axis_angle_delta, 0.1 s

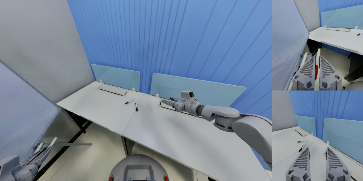R 520 -231 230, 82 34 -46, 38 -92 0, 75. L 222 539 123, 80 25 -55, 23 -97 -12, 16. Base. Camera 54 23 664, 81 -1 -59, -1 -100 0

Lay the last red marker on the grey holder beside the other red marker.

right position: 0.0 0.0 0.0; rotation: 0.20 0.57 0.80 0.1; gripper: 7.6
left position: -2.3 1.5 1.5; rotation: 0.79 0.59 0.17 4.0; gripper: 1.1
base: 0.0 0.0 0.0
